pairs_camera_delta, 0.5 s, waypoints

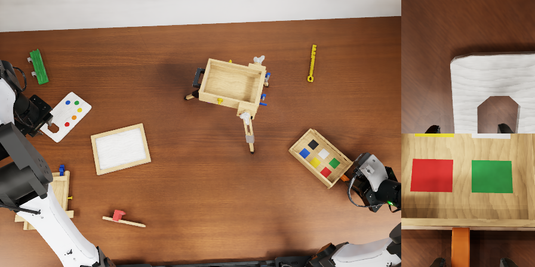R 405 125 888, -42 -14 90, 72 -65 24, 29. L -442 -17 937, -1 36 93, 60 -75 29, 30. Camera 896, 0 -37 -93

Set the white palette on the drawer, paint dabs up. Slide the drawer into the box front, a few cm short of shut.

R: position x=-11 y=+2 z=+5 rotation rx=+0.3 ry=-2.2 rz=+1.1 grip=+1 | L: position x=+3 y=+10 z=+14 rotation rx=-0.5 ry=+0.4 rz=+0.1 grip=-1
